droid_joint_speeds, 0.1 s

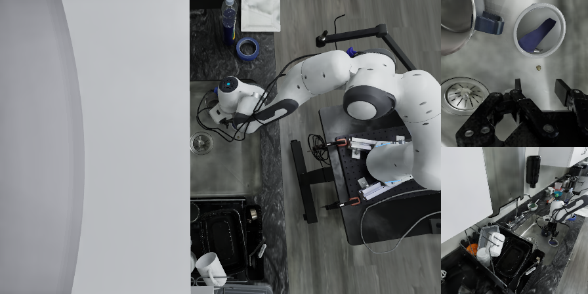R joints -47 59 21 -90 -13 137 -92, 576 -277 -53, -4 21 -98, -92 38 12, 53. Camera 667 31 1205, -1 -18 -98, -99 15 -1

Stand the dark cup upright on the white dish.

[-0.02, -0.33, -0.10, -0.52, 0.38, 0.82, 0.91, 0.60]
